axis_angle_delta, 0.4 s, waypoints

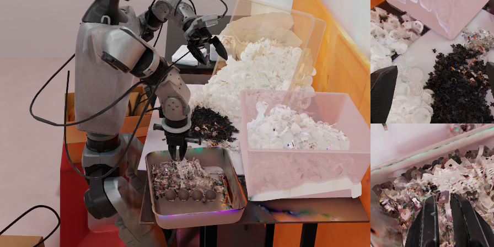R 162 -195 52, 2 21 -98, 98 -19 -2, 10. L 258 119 170, 52 -67 -53, -78 -62 2, 70. Camera 189 -1215 698, -1 88 -48, 100 1 0

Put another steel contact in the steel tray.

right position: 0.4 -0.2 -1.0; rotation: -0.38 -0.74 0.55 1.7; gripper: 2.5
left position: 0.0 0.0 0.0; rotation: -0.78 0.62 -0.12 0.1; gripper: 7.1
